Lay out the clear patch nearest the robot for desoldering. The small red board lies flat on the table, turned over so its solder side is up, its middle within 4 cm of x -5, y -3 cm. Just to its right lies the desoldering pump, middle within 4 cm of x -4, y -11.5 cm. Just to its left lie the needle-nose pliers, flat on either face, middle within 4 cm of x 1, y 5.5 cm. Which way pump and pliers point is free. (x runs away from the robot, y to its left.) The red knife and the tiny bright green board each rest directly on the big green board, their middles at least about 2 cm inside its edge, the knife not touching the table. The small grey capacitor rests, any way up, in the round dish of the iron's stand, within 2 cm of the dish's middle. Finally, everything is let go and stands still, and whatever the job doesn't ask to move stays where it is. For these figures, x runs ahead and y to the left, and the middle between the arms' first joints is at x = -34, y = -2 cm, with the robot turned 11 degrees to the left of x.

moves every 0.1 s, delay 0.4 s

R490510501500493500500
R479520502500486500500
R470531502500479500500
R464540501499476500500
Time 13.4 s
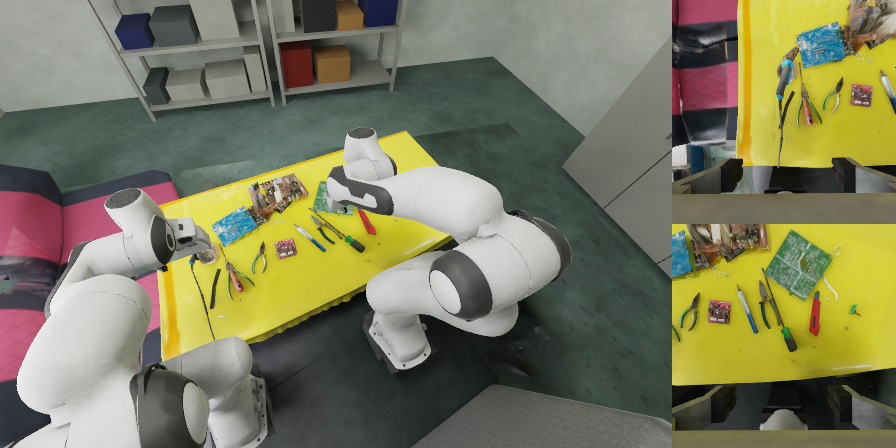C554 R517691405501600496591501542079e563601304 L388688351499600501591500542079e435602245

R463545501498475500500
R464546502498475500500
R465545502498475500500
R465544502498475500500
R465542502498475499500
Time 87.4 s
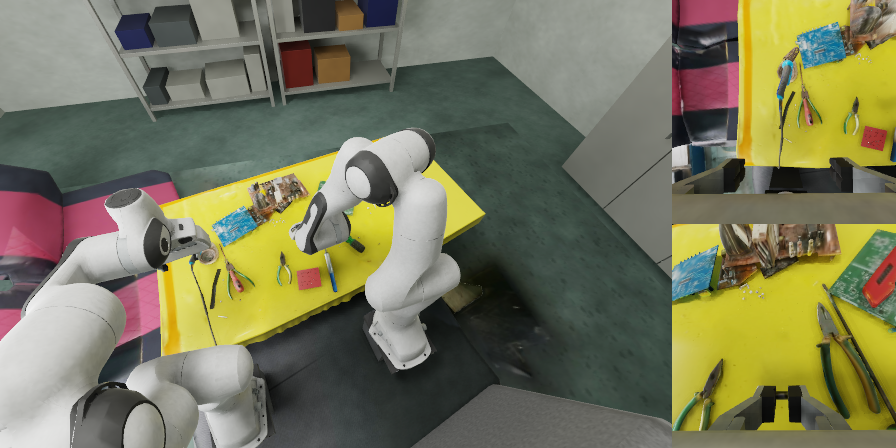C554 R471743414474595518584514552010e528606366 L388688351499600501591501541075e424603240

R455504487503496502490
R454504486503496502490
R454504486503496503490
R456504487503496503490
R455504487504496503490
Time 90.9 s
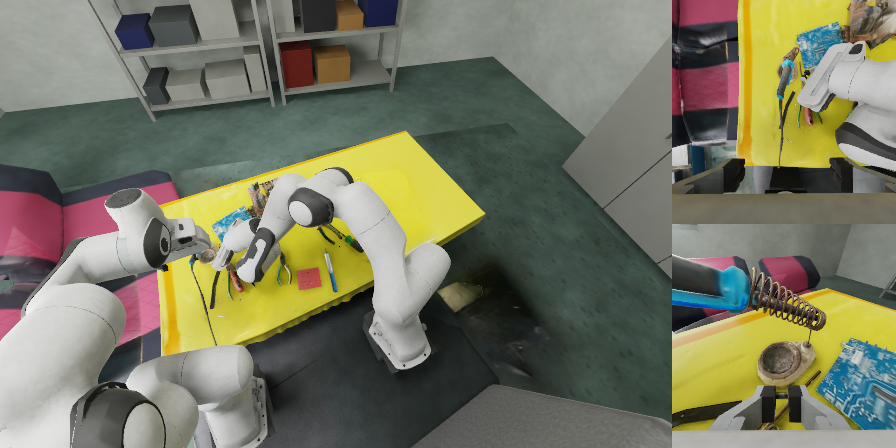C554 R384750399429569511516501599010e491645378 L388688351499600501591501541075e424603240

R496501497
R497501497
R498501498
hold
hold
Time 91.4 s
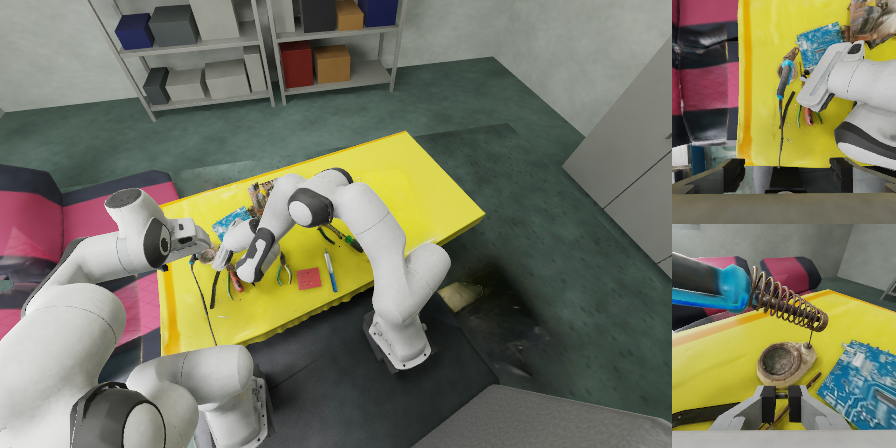C554 R383750399429569510514500599010e491646379 L388688351499600501591501541075e424603240

hold
hold
hold
hold
hold
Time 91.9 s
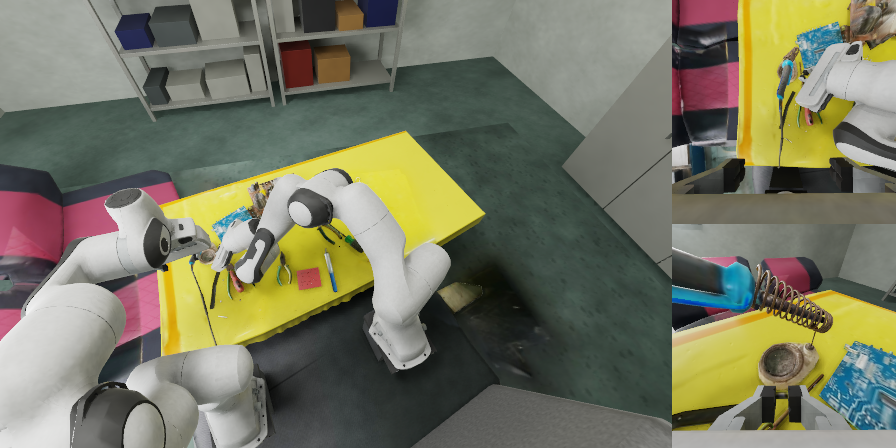C554 R382750398428569510514500599010e491646379 L388688351499600501591501541075e424603240

hold
R491505502500501502490
R480509503500500504490
R471513504500500507490
R465517505501500508490
R468518504500501507490
R471516504500501506490
R475513503500500504490
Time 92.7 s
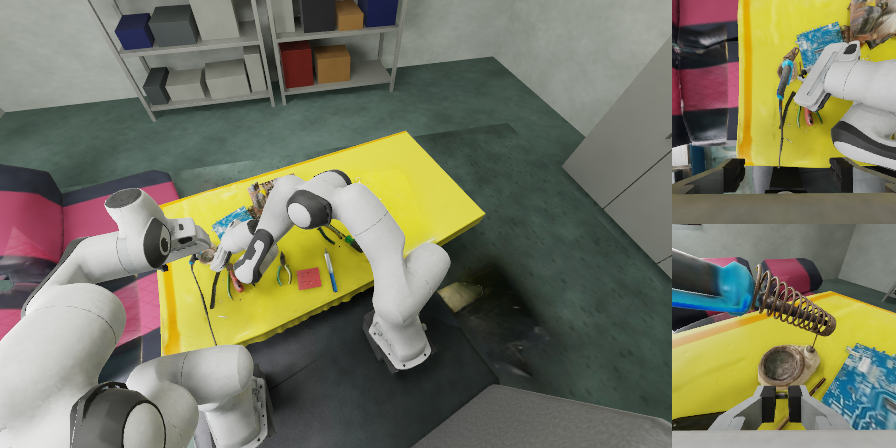C554 R379751399427568510513499599010e489650378 L388688351499600501591501541076e424603240

R478510504500500503490
R482507504
R485506503
R489504502
R492501501
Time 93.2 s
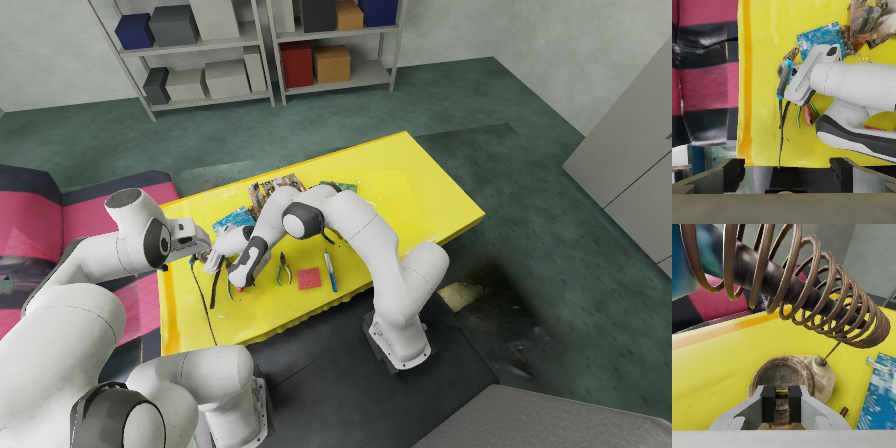C554 R370757399424564511514499599010e485660378 L388688351499600501591501541076e424603240

R495500501
R496499501
R497499501499499500514
R498499500499499500512
R498499500499499500512
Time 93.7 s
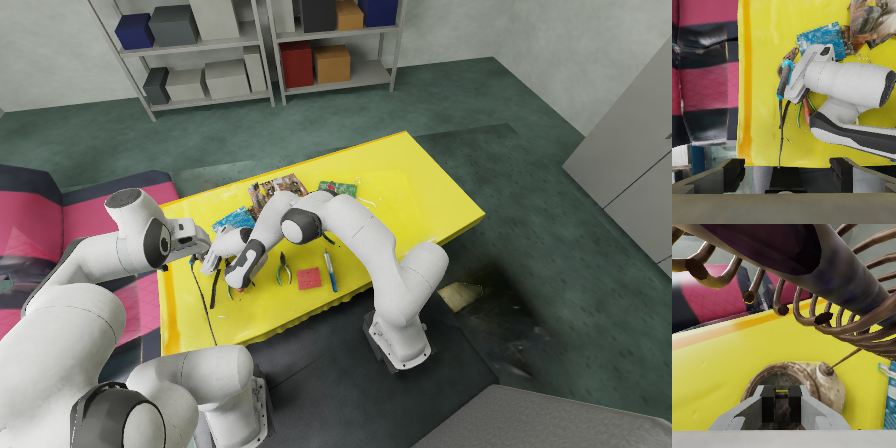C554 R367759400423563512515499599010e484665377 L388688351499600501591501541076e424603240

hold
R501500502
R502500502
R502500502
R501500500
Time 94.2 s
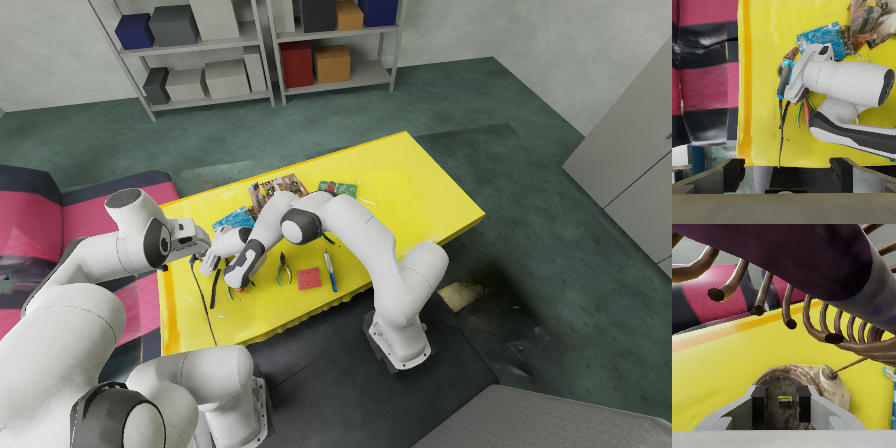C554 R366759400423563511514500599023e484665378 L388688351499600501591501541076e424603240

R511493497
R521485495
R532480493500500497500
R543475492500500494500
R549470491499500489500
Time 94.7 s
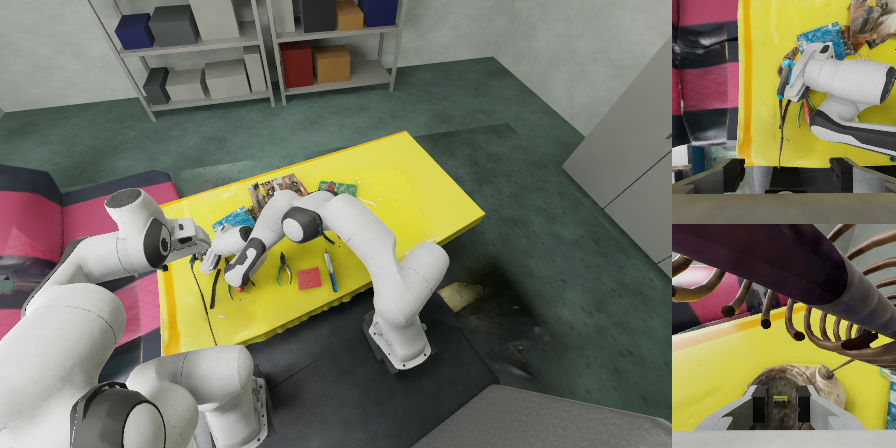C554 R367759401423563511514500599022e484665379 L388688351499600501591501541076e424603240

R553467491499500486500
R554465493498501481500
R554464494497503478500
R554463494496504476500
R553461494496505476500
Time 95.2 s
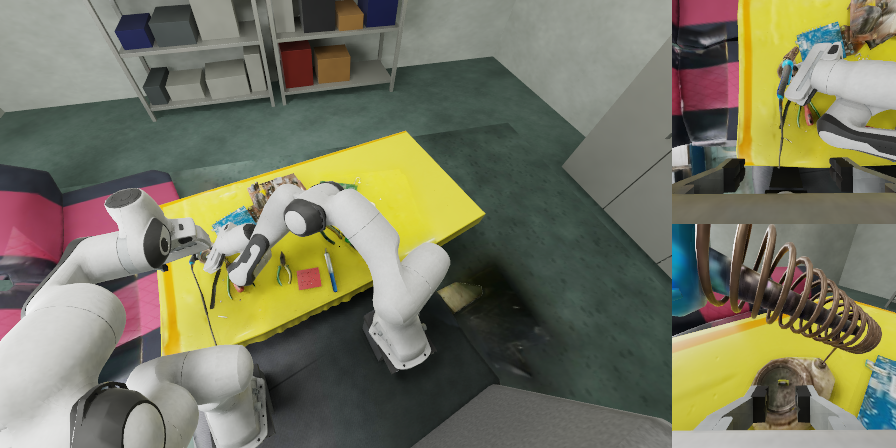C554 R374753399425566509511499599022e488655379 L388688351499600501591501541076e424603240

R553461494497505476540
R552462494497505476540
R542472495498506483540
R531481495499506490521
R522490496500506495509
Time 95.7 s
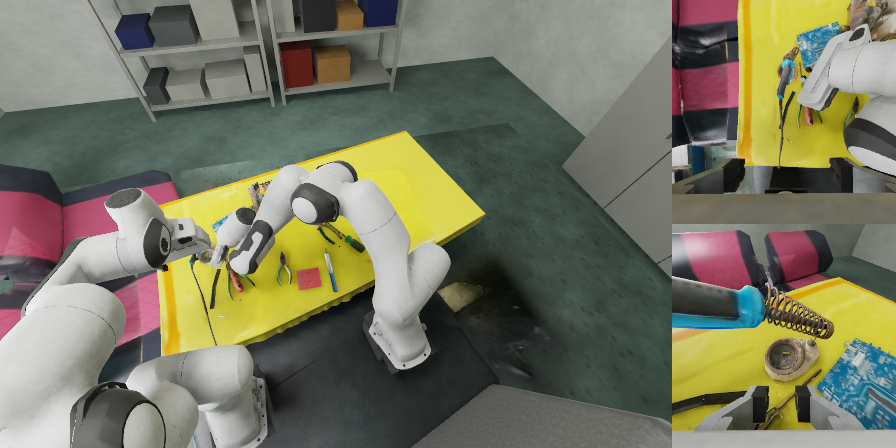C554 R385744397442581505509500600029e494636375 L388688351499600501591501541076e424603240

R517498497499506497500
R514500498499506498500
R512498499499506499500
R510495499500505499500
R507493498
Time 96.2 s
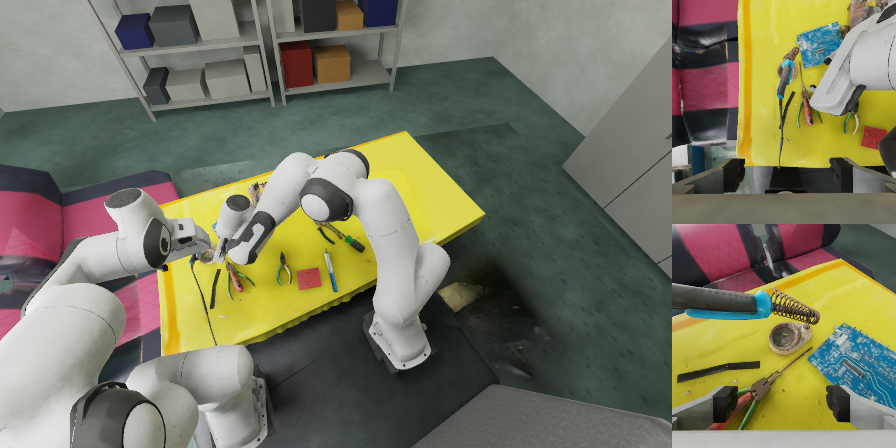C554 R394736396457590504509499600076e500623368 L388688351499600501591501541076e424603240

R504493498
R502496499
hold
R499503501
R498504501
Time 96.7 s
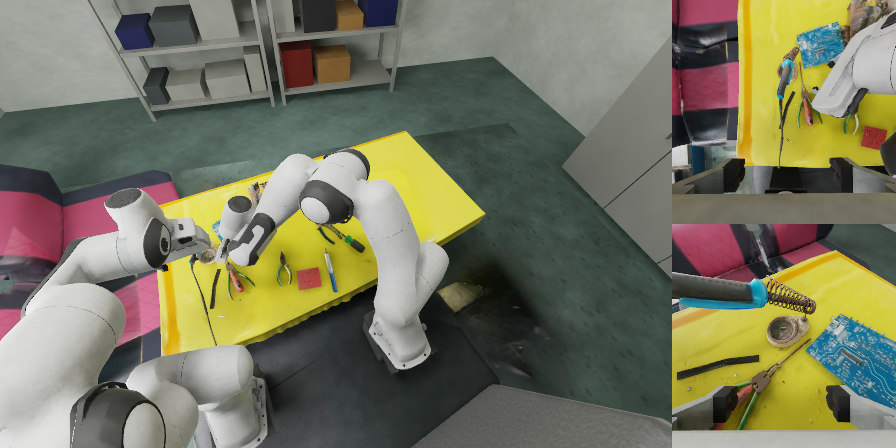C554 R397736396458591506514500599076e500622366 L388688351499600501591501541076e424603240

R498504501
R497503501
R497503501
R497503501
R497503501
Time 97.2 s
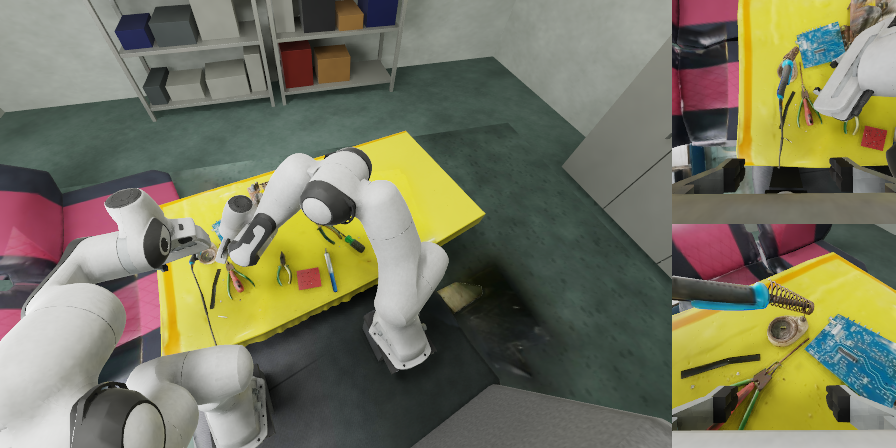C554 R398735396458591507515500599076e501620365 L388688351499600501591501541076e424603240

R497502501
R497501501
R497500501
R497499501
R497499501
R497500501
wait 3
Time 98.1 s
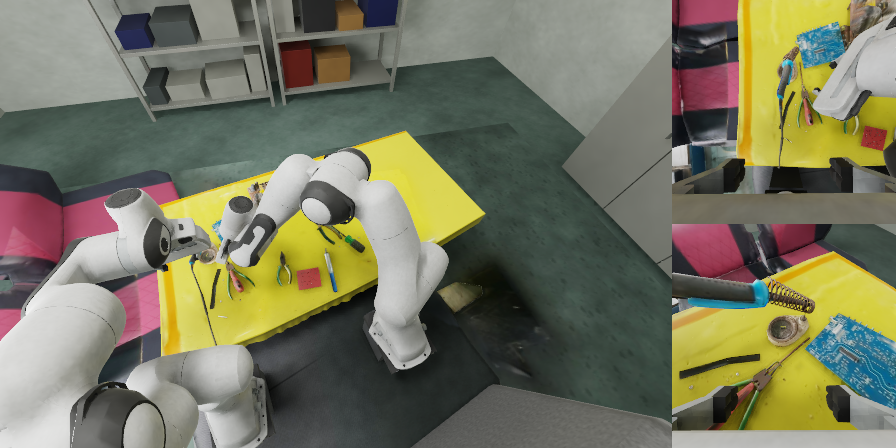C554 R397735396458591507515500599076e501621365 L388688351499600501591501541076e424603240

hold
hold
hold
hold
hold
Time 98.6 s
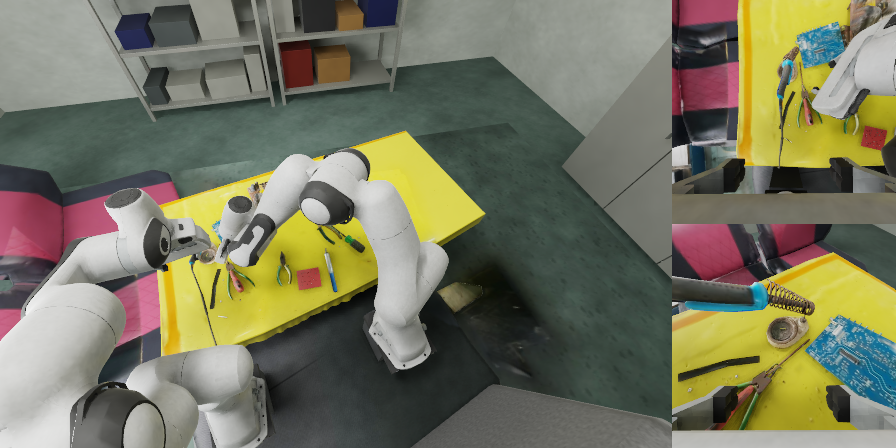C554 R397736396458590506515500599076e501621365 L388688351499600501591501541076e424603240

hold
hold
hold
hold
hold
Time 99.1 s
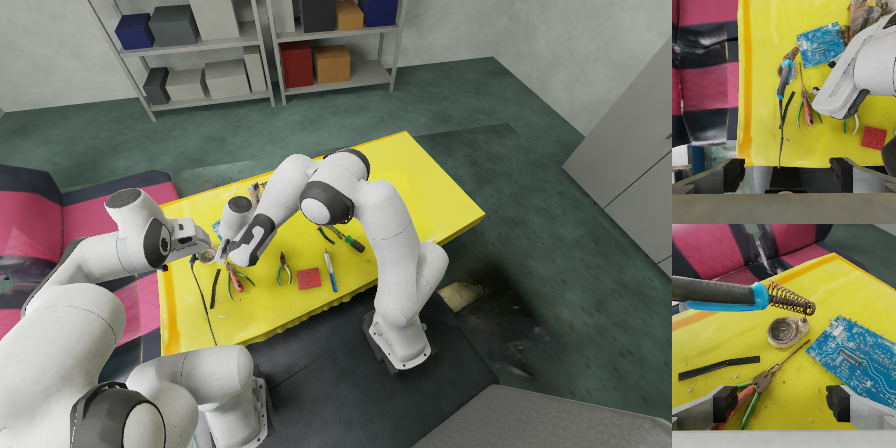C554 R397736396458590506514500599076e500621365 L388688351499600501591501541076e424603240

hold
hold
hold
hold
hold
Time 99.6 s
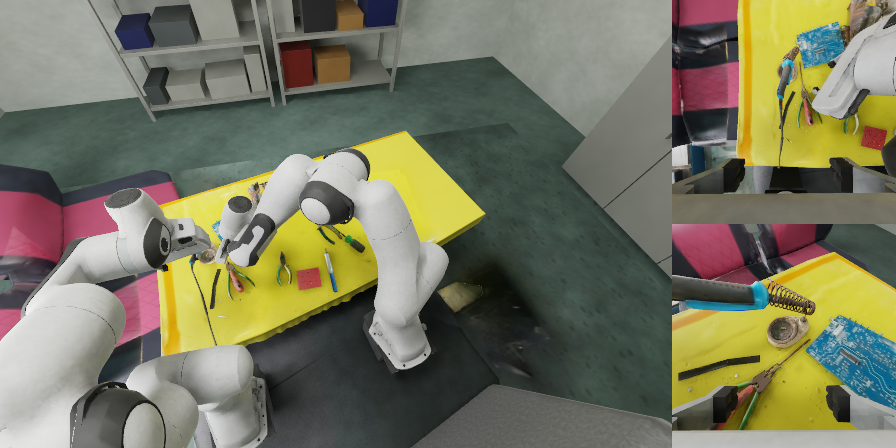C554 R397736396458591506514500599076e500621365 L388688351499600501591501541076e424603240

done
